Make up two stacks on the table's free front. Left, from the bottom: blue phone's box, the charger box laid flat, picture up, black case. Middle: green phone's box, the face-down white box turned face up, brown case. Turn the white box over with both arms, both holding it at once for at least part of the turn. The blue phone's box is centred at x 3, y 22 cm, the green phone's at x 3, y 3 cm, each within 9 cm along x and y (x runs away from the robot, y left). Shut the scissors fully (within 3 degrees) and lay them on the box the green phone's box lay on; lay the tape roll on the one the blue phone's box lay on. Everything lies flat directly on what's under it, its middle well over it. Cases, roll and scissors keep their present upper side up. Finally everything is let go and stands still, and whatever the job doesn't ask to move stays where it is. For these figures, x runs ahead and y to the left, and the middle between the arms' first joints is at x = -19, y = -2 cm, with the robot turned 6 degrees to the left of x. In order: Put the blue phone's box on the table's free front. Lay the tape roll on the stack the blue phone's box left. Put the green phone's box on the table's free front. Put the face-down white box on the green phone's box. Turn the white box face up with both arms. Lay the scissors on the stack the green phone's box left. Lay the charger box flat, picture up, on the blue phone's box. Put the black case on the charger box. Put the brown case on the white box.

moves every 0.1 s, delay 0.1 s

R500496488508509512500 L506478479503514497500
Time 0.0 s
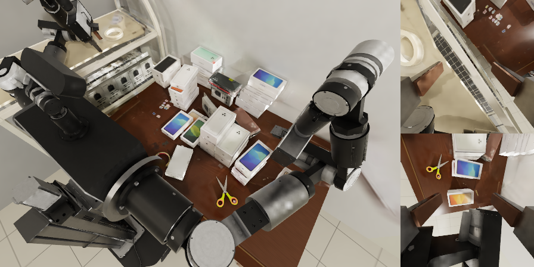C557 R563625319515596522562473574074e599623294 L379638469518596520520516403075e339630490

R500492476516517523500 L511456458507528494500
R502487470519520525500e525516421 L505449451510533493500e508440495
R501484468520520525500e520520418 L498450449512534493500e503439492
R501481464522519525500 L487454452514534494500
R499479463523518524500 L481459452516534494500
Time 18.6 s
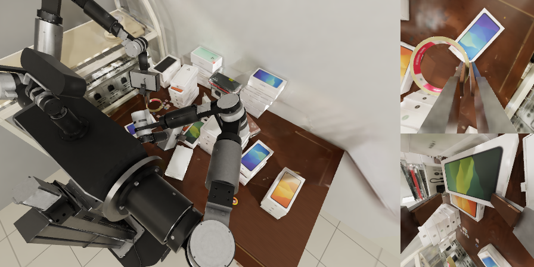C557 R483704386543569557458572444074e526618355 L430696425492594467403500524006e371573465

R500494500
hold
hold
hold
R499501498501497503500
R497501495501494506500
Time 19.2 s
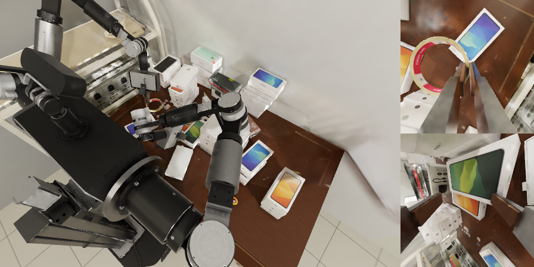C557 R483702386541570559458571444074e528616354 L430696425492594467403500524006e371573465

R498501494501494506500
R498501494502494506500
R497502494502495505500e510491496
R498502494501495505500e508489496
R499506497501497503500
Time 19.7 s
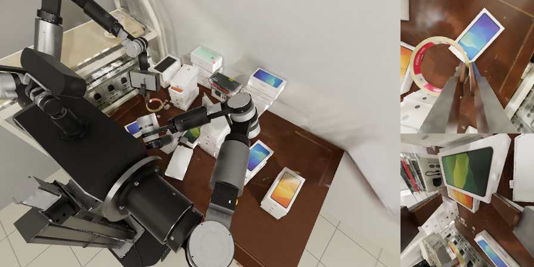C557 R481703383526572564457568441074e534616352 L430696425492594467403500524006e371573465

R501512499
R500514500
R500515500
R501515501
R501515502e497504501
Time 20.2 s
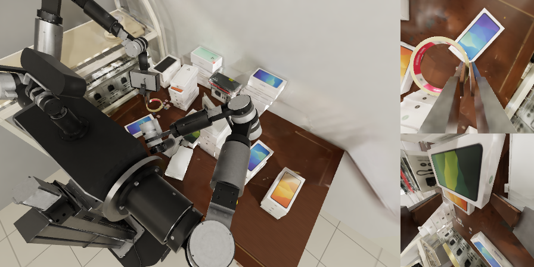C557 R481710383525572565457568441074e534618353 L430696425492594467403500524006e371573465

R504514505e500503500
R507512508
R507512509
R507512509
R505502505500500500495
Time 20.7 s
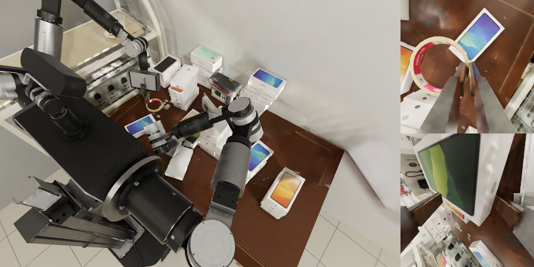C557 R484717387525572565457568441074e535620352 L430696425492594467403500524006e371573465

R503492503500500500495
R501484502500500500484
R500480500500500500485
R502478502500500500482
R503477505500500500487
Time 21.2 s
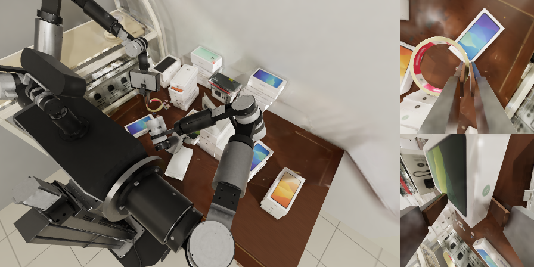C557 R485709388525572564457568441050e538614350 L430696425492594467403500524006e371573465

R507473510500500500485e506467491
R510470514500500500489e507460488
R513467516501500499485
R512468515501500499488
R508477510501500500466e501466487
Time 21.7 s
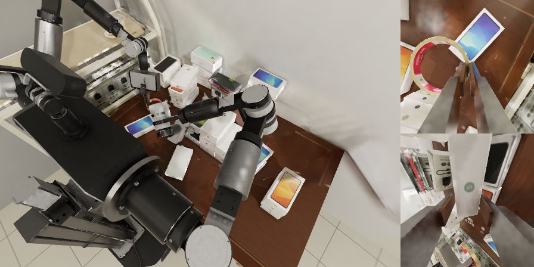C557 R489694394525572565457568440032e542598345 L430696425492594467403500524006e371573465

R504484505500500500468e493466489
R501480500500500499469
R498476497500500500471
R497474496500500500471e489464485
R497473495501500500471e484457482
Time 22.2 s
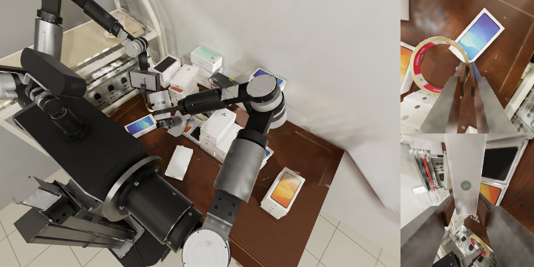C557 R489683394524573564457567440029e541585340 L430696425492594467403500524006e371573465

R499483498
R500495500
hold
hold
R493495504501508507490
R487490507503515514490
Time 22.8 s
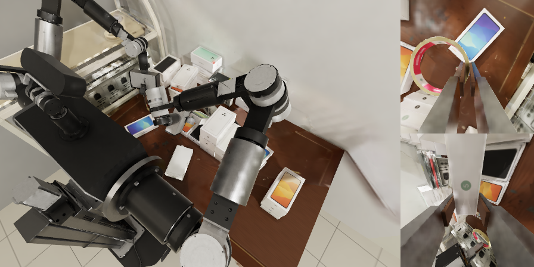C557 R488678394525573564451567444029e537576336 L430696425492594467403500524006e371573465

R480486510504521520490e484485496
R476483512505525524490e478478493
R478481512504528523490
R479484509501529523490
R480488504498529523490e486487495
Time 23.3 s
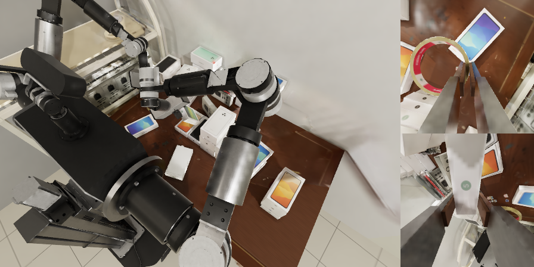C557 R476670399523579557409539483029e531572335 L430696425492594467403500524006e371573465

R483489501496529523490e485482491
R488489500494531520490
R488493496491531520490
R489497492488530519490e495496498
R492499490486531518490e493492496
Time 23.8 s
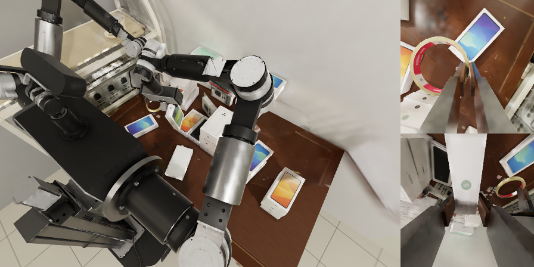C557 R468666397514594532407502536029e528571335 L430696425492594467403500524006e371573465

R495500489486532515490
R495503487484531513490
R495506486482531512490e496506505
R495508486482532511490e494503503
R498509486482533507490
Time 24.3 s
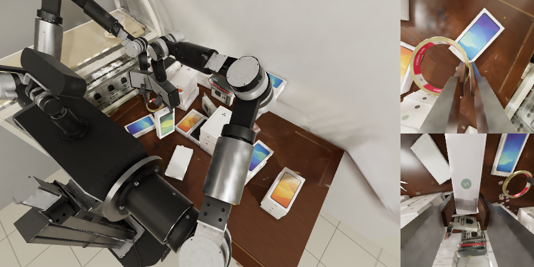C557 R466668389499600496444503583029e527573337 L430696425492594467403500524006e371573465

R497511485481532506490
R495512486481532505490e498513509
R495513488480532504490e497512507
R495513490481533501490
R493514490481533500490
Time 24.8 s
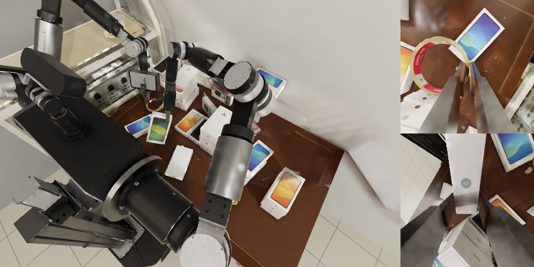C557 R463674382479592467502534594029e527580342 L430696425492594467403500524006e371573465

R491514491481532498490
R491515493481533496490
R489515494481532495490
R488515495481532494490
R489517497484527494504
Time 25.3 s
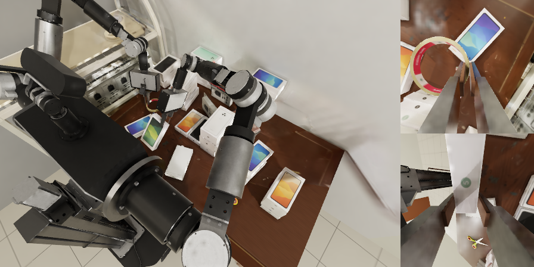C557 R457682378460580455556560557029e529590346 L430696425492594467403500524006e371573465

R492518497487522495500
R496523498493512498508
R499529499498503500500
R500523499
R500515499e507516504
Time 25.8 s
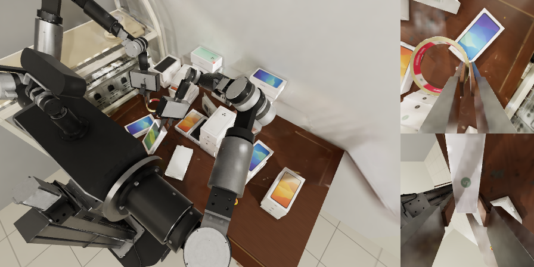C557 R455694378454576455568563538029e531598348 L430696425492594467403500524006e371573465

R504512502500500500514e509516503
R507511504
R508512504500500500495
R508514504500500500490
R509520505500500500504
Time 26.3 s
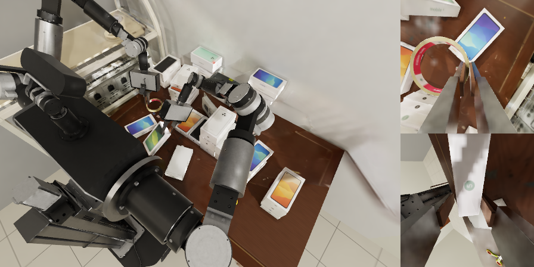C557 R458700379454576455568563538034e534605350 L430696425492594467403500524006e371573465

R510526505500500500506
R508528504500500500512e506526504
R506528503500500500510e505527504
R504527502499501500516
R503528501499500500513
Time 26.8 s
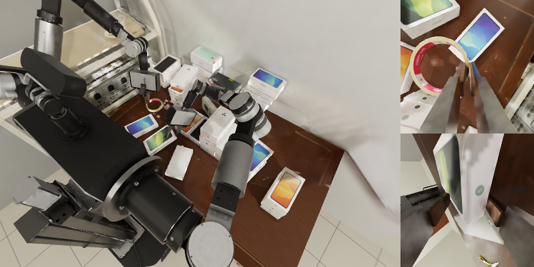C557 R463714382454577455568563537059e535615352 L430696425492594467403500524006e371573465

R506518503500500500505
R509507505
R511502506
R512501506
R507500504
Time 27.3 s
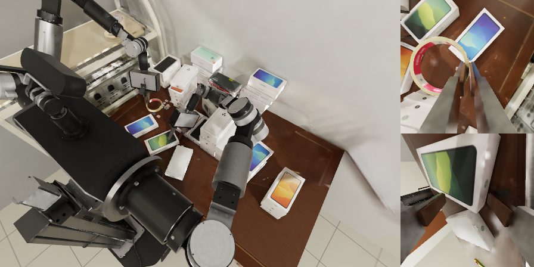C557 R467719384454577455568563537064e536621352 L430696425492594467403500524006e371573465

R502500501e503505500
Re503505500
hold
hold
hold
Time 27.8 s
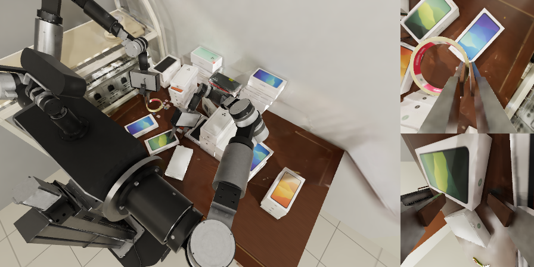C557 R468719384454577455568563537064e537621352 L430696425492594467403500524006e373572463

hold
hold
R505489501500499500500 L513510496508496503495
R510477503501499499500 L527519493517491507495
R512475495508493492500 L541519488520481506495
R512477485514487485500 L552516484519472502495
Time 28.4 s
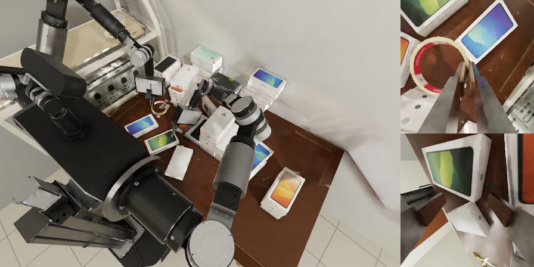C557 R471712384460581457569557544064e535610349 L441701422490598484401491505006e387569450

R514475472517482480494 L554508482510467497495
R516473462519480476494 L553502479502464492495
R517478451516482478493 L552502479495465490495e509509498
R518483442512483482494e471437468 L552503479489466488495e505515514
R519496440506485490491e493462475 L543510480487473489495
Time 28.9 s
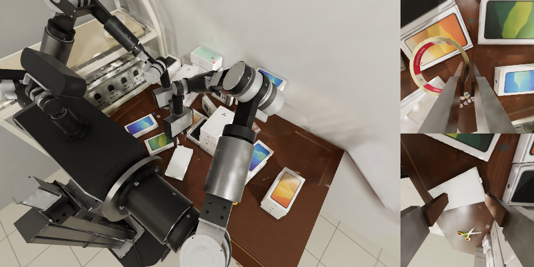C557 R479701361506597478562513577054e528576338 L471704410513598483419501442006e403570432

R518506440501487498493 L534516484488480491495
R521517462503485509494 L518524491493489496495e511524512
R524524484506482518500 L504531498498497500495e511525512
R518519498505485516500 L501524499
R512512508505489511500 L499516499
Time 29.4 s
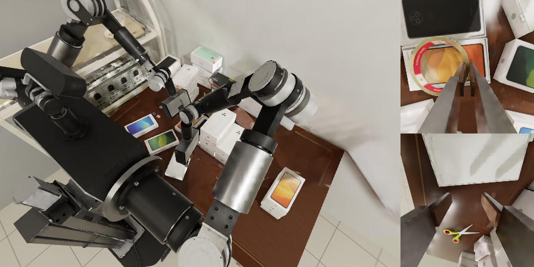C557 R489709345495599487535514593045e541571330 L480716406524594476430500428006e407579436

R506506507503495505500 L500507500500500500517
R502502501 L500502500500500500517e497505509
L500500500500500500508e496505511
hold
L497489501
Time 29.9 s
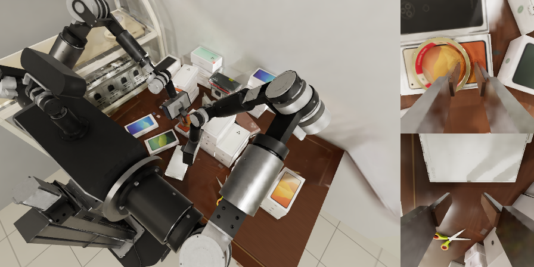C557 R491711347491599489530513594044e549575329 L480717406524594476430500428022e407581439

L494479503499499500500
L490474492495495501496e480488517
L486472479491491502500e479489517
L481473462485487504491
L478476450480483507492
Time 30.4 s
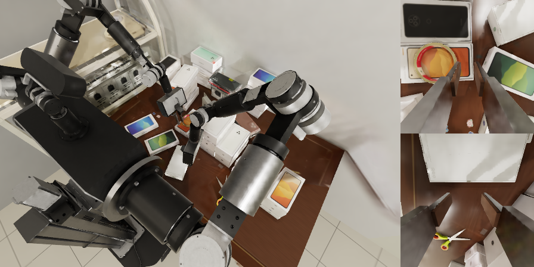C557 R491711347491599489530513594044e549575329 L473705397524591466441486420015e400577444

L477484445479481510493
L477490442479480512495
L478501444480478515500
L479510447481477518500
L483518458487477520493
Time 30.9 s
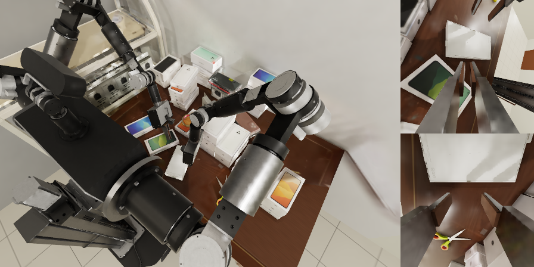C557 R491711347491599489530513594044e549575329 L461702367522579442486444418007e401578444

L486524467491477521494
L491521479495483516500
L494517487498489511500
L498508494499495505500
L499502499
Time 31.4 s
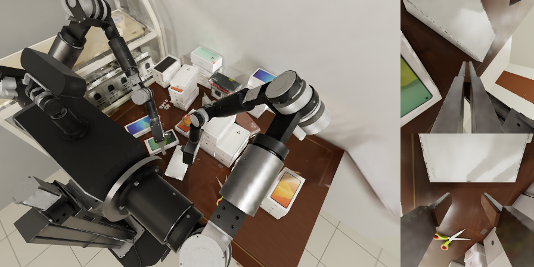C557 R491711347491599489530513594044e549575329 L457711357518579441523438425000e409582437

hold
hold
hold
R500512499 L503511498
R501524499 L505523498
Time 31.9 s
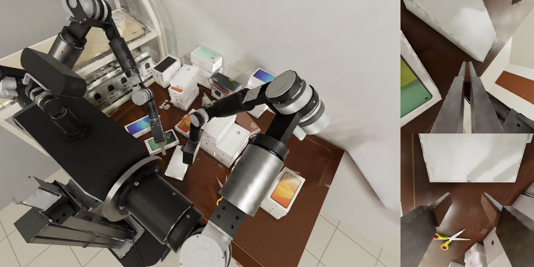C557 R491713347491599490530512594044e549576330 L458713357519579441523438425000e411584436

R501525499 L504525498
R500522499 L503523498
R497515500 L504515498
R494508501 L505508498
R494503501 L505503498
